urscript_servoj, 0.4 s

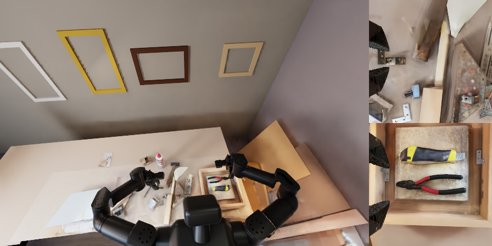R joints -82 -65 92 -121 1 56 76, 414 -301 169, 0 -4 -100, 100 2 -1, 56. L joints -80 68 -104 -108 19 29 -51, 399 273 58, -1 -26 -97, -100 5 -1, 28. Camera -49 58 1336, 66 -3 -75, -7 -100 -2
servoj([-1.4396, -1.1291, 1.6048, -2.1131, 0.0134, 0.9692, 1.3345]) # right
rq_move(103) # right
servoj([-1.3990, 1.1819, -1.8176, -1.8846, 0.3384, 0.4986, -0.8822]) # left
rq_move(179) # left

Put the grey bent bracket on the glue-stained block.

rq_move(105) # right
servoj([-1.3533, 1.1394, -1.8303, -1.8367, 0.3434, 0.4814, -0.8373]) # left
rq_move(181) # left
